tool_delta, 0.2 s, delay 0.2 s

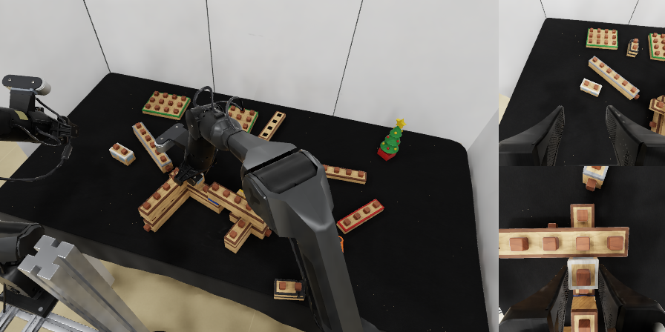R -129 649 503, -22 97 13, 56 1 83, 31. L -399 511 520, 10 74 66, 99 0 -14, 48. Camera 736, 0 77 63, 100 0 0

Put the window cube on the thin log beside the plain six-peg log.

R481496523502493500469 L500500500500500500501
